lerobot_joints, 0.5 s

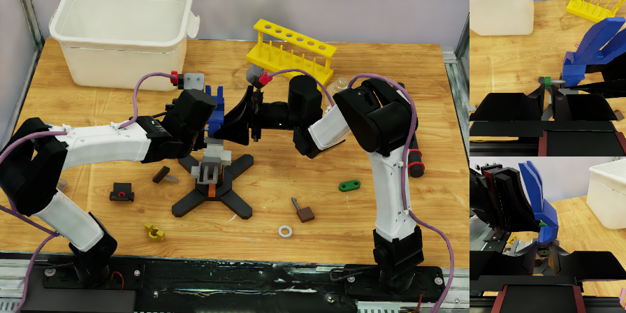R joints 32 113 49 64 -56 10, 302 57 146, 4 100 0, 98 -4 -18, 30. L joints -49 71 42 -9 -39 -26, 284 120 151, 87 -4 -50, -5 -100 0, 12. Camera -668 0 1199, 64 2 -77, 3 -100 0
{"right_j1.pos": 32.5, "right_j2.pos": 113.0, "right_j3.pos": 48.9, "right_j4.pos": 64.1, "right_j5.pos": -55.7, "right_j6.pos": 10.5, "right_grip.pos": 33, "left_j1.pos": -49.4, "left_j2.pos": 71.3, "left_j3.pos": 41.9, "left_j4.pos": -9.5, "left_j5.pos": -38.8, "left_j6.pos": -26.4, "left_grip.pos": 14}

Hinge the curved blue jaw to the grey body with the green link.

{"right_j1.pos": 32.5, "right_j2.pos": 113.0, "right_j3.pos": 48.9, "right_j4.pos": 64.1, "right_j5.pos": -55.8, "right_j6.pos": 10.5, "right_grip.pos": 0, "left_j1.pos": -51.8, "left_j2.pos": 74.3, "left_j3.pos": 44.1, "left_j4.pos": -9.9, "left_j5.pos": -41.0, "left_j6.pos": -28.4, "left_grip.pos": 0}
